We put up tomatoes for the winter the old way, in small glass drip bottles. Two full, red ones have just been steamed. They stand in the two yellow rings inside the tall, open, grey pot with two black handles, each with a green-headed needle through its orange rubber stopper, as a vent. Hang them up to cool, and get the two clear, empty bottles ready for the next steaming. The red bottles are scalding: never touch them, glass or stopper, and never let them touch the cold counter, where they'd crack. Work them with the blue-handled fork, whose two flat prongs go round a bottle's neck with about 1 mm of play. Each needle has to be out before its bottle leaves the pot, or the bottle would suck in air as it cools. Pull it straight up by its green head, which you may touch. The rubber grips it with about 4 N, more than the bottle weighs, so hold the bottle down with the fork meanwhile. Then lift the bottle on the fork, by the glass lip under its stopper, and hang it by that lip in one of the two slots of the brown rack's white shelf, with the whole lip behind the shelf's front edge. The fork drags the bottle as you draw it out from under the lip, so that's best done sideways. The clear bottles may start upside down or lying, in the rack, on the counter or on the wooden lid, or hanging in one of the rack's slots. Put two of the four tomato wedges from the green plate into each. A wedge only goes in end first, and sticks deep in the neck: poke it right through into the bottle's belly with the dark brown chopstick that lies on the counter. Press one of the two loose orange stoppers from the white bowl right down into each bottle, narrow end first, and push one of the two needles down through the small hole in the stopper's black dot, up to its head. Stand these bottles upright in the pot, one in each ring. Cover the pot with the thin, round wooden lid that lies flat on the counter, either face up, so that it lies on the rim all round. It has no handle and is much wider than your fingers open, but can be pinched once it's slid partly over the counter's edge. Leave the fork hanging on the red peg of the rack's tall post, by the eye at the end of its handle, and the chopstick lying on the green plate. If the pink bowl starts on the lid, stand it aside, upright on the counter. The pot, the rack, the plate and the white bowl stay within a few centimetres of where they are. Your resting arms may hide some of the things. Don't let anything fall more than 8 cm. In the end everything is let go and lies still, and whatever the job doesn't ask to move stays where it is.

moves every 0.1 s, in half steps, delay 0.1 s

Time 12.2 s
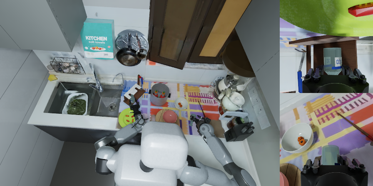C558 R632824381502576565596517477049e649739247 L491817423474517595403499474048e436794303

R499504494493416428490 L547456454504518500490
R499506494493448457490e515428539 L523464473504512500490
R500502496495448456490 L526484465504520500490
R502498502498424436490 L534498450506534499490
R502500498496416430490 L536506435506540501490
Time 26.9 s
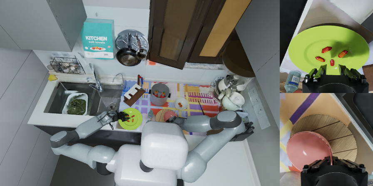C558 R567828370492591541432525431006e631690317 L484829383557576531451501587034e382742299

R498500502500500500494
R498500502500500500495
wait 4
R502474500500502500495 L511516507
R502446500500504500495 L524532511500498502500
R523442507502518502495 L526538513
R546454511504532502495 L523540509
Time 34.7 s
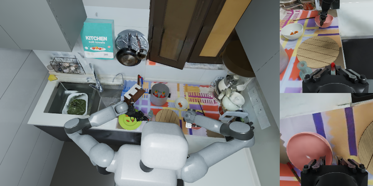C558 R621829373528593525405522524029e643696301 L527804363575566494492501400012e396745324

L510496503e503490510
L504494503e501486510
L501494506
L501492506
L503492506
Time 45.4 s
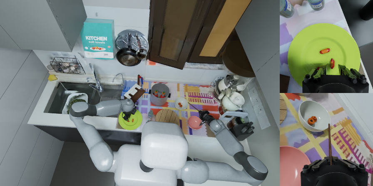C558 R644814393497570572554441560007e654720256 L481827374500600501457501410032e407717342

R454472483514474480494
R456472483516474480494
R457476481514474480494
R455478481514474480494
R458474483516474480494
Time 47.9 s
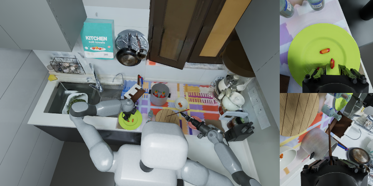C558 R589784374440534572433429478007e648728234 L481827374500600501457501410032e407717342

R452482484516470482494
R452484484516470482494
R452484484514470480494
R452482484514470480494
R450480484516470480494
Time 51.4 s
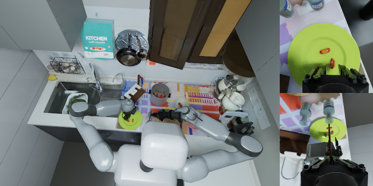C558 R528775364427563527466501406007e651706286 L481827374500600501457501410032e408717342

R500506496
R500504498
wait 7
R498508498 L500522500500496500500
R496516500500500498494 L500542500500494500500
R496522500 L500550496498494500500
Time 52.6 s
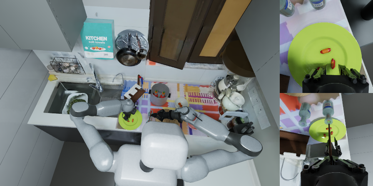C558 R527777364428564526466500406007e651706287 L481831374500600501459501409032e408719342

R498526500 L498548498500492500500
R500528500 L498536498
R500530500 L500524496
R500530500 L502510500500500500473
R504532500 L500504500498500500473
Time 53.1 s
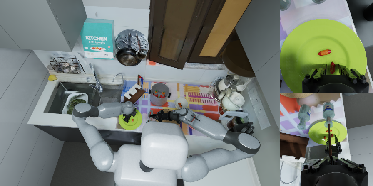C558 R526782364427563527467501406007e650707290 L480839374500600501462501408023e409723343

R506540497 L500502500500500500482e507488507
R502532500 L500502500500500500494e507486505
R502530500 L500502498500502500494
R502530498 L500502498500500500494
R500496500
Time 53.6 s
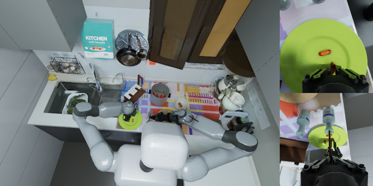C558 R527790364428564526466501406007e649707291 L481839374500600501462501408012e410722344

R500462500
R498438502
R498436504 Le507488505
R502436504 Le507486507
R506438503
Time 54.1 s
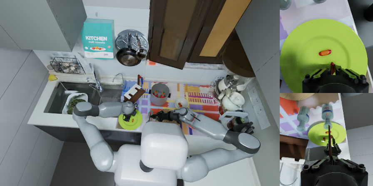C558 R527779363428565525466500406007e650706287 L481839374500600501462501407012e411721344

R528452499
R550466494
R560480493
R556490495
R546494496 Le509484507
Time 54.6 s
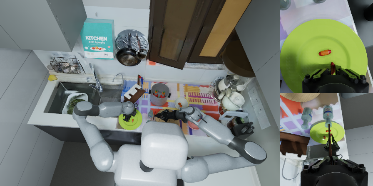C558 R537772360428564525468500405007e653708277 L481839374500600501462501407012e411720345

R528496501 Le509482507
R522496501
R524498499
R524496499
R520496500
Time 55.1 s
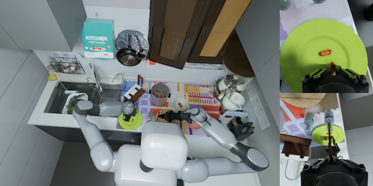C558 R543772360428564526467500406007e654711270 L481839374500600501462501408012e413718346

R516498500 Le509486507
R514498500 Le511482507
R514498500
R512498501
R512498501
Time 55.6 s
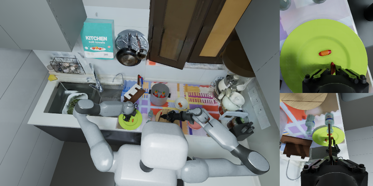C558 R546771359428564526467501406007e654713267 L481839374500600501462501408012e414715346

R510500501
R508500501 Le509488505
R504500502 Le509488505
hold
hold
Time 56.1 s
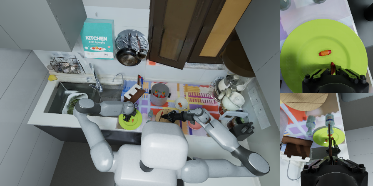C558 R547772359428564526467500406007e654714266 L481839374500600501462501408012e413714346

hold
L502478498497500494490
L504456498497498488490
L518450502495496476490
L538456497492494465490
L540464495491492463490
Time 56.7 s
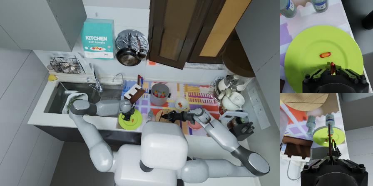C558 R547771359428564526466501406007e654714266 L485831372516599496464502407012e407713341

L542468497493492463490
L544470495491494463490
L544470495491494463490
L542470499493492463490
L540470497491492463490
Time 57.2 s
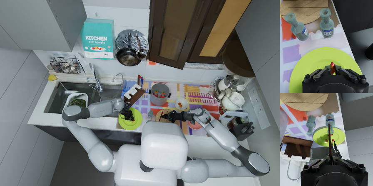C558 R548771359428564526466501406007e654714266 L496823370549586490471506405012e398717333

L540470495492492465490
L540470499492492465490
L540470497491494463490
L536472500491492463490
L536472498492492465490
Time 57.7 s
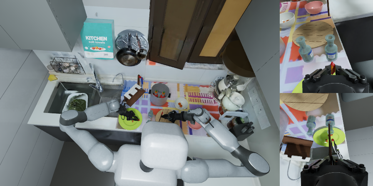C558 R548771359428564526466501406007e654714266 L508815367576563487478506403012e394724328

L538472497492492465490
L540470497491492463490e499542488
L538474495492492465490e501546490
L538474495492492465490
L538472497491494463490
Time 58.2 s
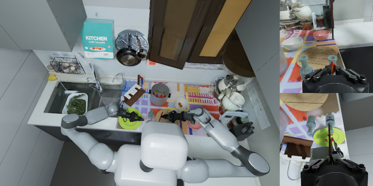C558 R548771359428564526466501406007e654714266 L519807365594533488486504401012e394733326

L540472495491494463490
L538474495492494465490
L528486497493496475490
L516500500496498484490e511544491
L512502503499496488490e508544485
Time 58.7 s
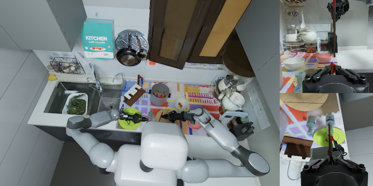C558 R548771359428564526466501406007e654714266 L527803363599507491490500400012e397743326

L512500503496496486490
L508498503499498492490
L502500504
L499496506
L498496504
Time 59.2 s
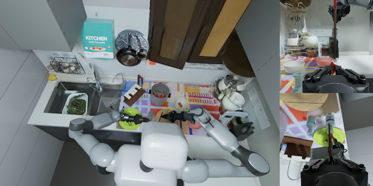C558 R548771359428564526466501406007e654714266 L529803363600501492492499400012e399748325

L498496504
L498496504
L498496504
L498498504
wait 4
L500500500498500484490
L500502500496500470490
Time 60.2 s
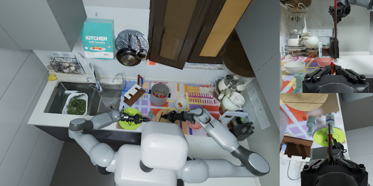C558 R548771359428564526466501406007e654714266 L529801364600495492492500400012e400751324

L500522498495500478490
L498524504497500490490e519558474
L499514506e510552467
L499512506
L500514502
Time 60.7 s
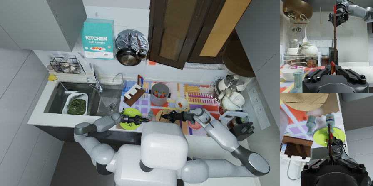C558 R548771359428564526466501406007e654714266 L529805364599485492492499400012e404761321

L502516500
L502510500500500498514e506526481
L502504500500500498514e504522481
L500502502498498498511
hold
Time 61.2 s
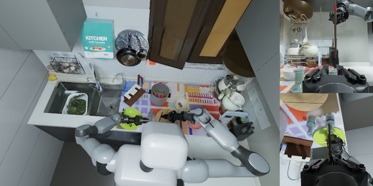C558 R548771359428564526466501406007e654713267 L529807364598484492492499400024e405765319

hold
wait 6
R472500505
R443500513
R426504507
R432506504
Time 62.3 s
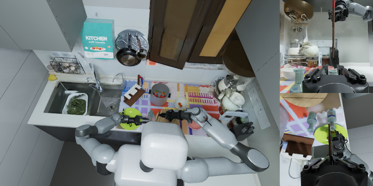C558 R540771363428564528465501406007e654710273 L529807364598483492492499400024e405765319

R454506500
R462506499
R462504503
R464504500
R469504498
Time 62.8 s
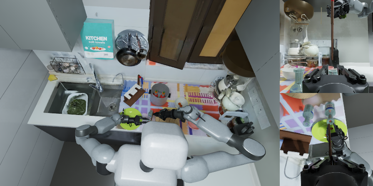C558 R530772364428564527465501406007e651705283 L529807364598483492492499400024e405765319

R477504497
R485508496
R492510497
R496512497
R498514496
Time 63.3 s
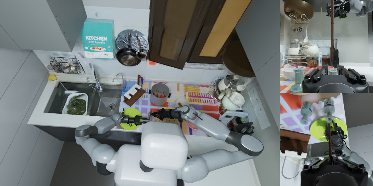C558 R527774364428564527466501406007e650704287 L529807364598483492492499400024e405765319

R498514498
R498512498
R498512498
R498508498
R498504498
